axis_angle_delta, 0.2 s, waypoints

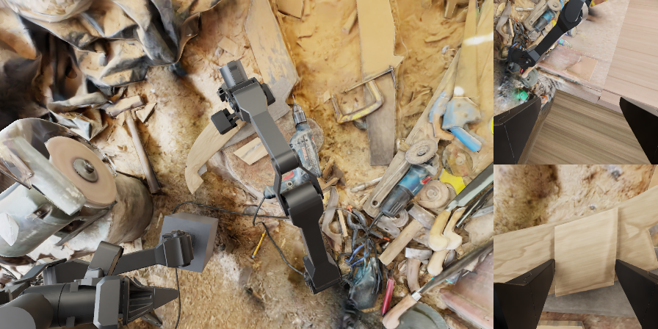R 418 99 30, 15 12 -98, 69 -73 2, 61. L -7 130 423, 19 -94 -27, 30 -21 93, 86. Camera 161 37 903, 12 2 -99, 18 -98 0

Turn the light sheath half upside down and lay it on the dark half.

right position: -0.1 -0.1 0.2; rotation: -0.13 -0.01 0.99 0.1; gripper: 4.6
left position: 0.0 0.0 0.0
